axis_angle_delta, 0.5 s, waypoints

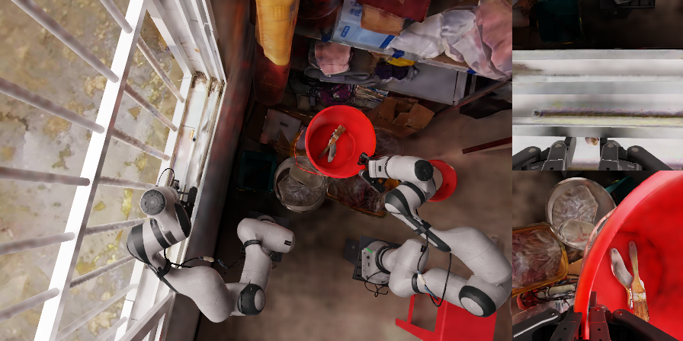R 393 -13 836, 12 30 -94, 42 85 33, 5. L 83 696 967, 3 9 -100, -100 1 -3, 29. Camera 138 382 2176, 9 3 -100, 22 -98 -1

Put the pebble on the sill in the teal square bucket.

right position: 0.0 0.0 0.0; gripper: 0.0
left position: -0.5 0.5 -0.3; rotation: 0.55 0.72 0.42 2.5; gripper: 0.0
